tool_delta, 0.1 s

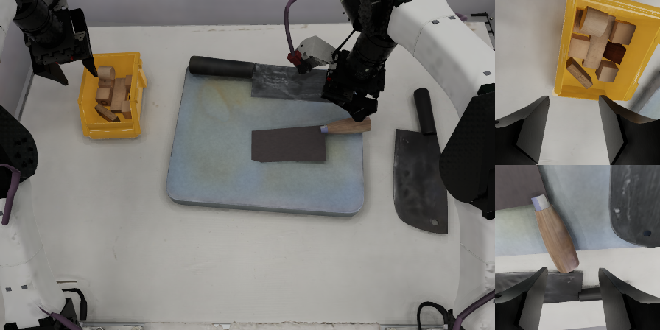R 204 634 435, -16 99 4, 22 0 98, 57. L -353 601 497, 0 96 28, 97 -7 25, 59. Camera 736, -2 90 43, 100 3 0

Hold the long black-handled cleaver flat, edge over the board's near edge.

R485498480500498524501 L498544496495501480501
